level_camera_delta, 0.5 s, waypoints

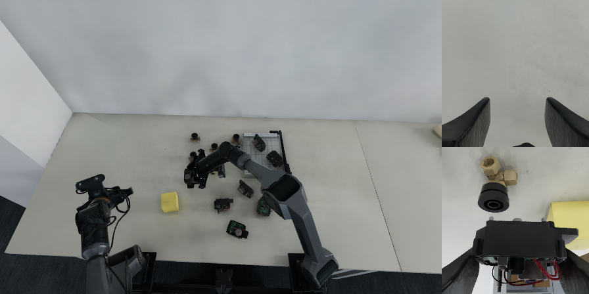R -124 872 430, -70 72 -5, 6 -1 -100, 64. L -376 766 306, -26 77 59, 92 0 40, 45. Camera 937, 0 84 54, 100 0 0

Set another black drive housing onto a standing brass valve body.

R486503521502501501486 L500500500500500500501
